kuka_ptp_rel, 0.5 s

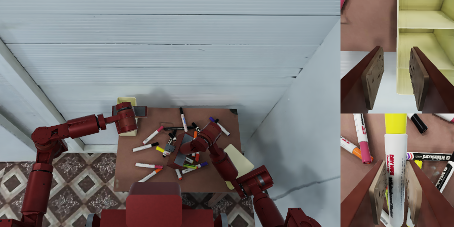R joints 148 -94 -122 -87 39 108 -21, 375 -40 108, 17 36 -92, 93 -35 3, 15. L joints -2 88 4 -74 -69 79 106, 549 128 149, 34 -1 -94, 2 100 -1, 22. Camera -1 -21 1282, 44 -1 -90, 0 -100 1

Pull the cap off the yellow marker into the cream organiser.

R: GRIP(0.0)
L: PTP_REL {A1 -1.16, A2 7.03, A3 -2.86, A4 18.11, A5 -13.80, A6 7.58, A7 -0.98}
